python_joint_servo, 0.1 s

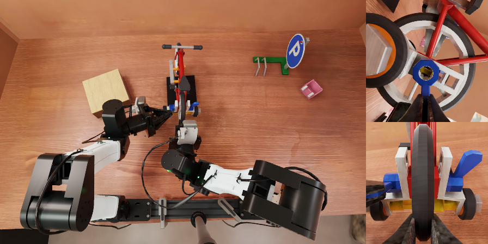R joints 67 104 37 38 58 34, 282 37 111, 96 8 -25, 4 -99 -15, 15. L joints -4 93 25 40 60 -87, 311 84 128, 39 -89 -23, 41 -6 91, 6. Camera 60 23 786, 32 2 -95, -1 -100 -2
right.servo_j([1.171, 1.818, 0.644, 0.658, 1.017, 0.600])
right.gripper.move(0.015)
left.servo_j([-0.065, 1.624, 0.437, 0.704, 1.053, -1.515])
left.gripper.move(0.006)

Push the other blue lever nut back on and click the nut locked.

right.gripper.move(0.008)
left.servo_j([-0.064, 1.626, 0.437, 0.706, 1.056, -1.514])
left.gripper.move(0.000)
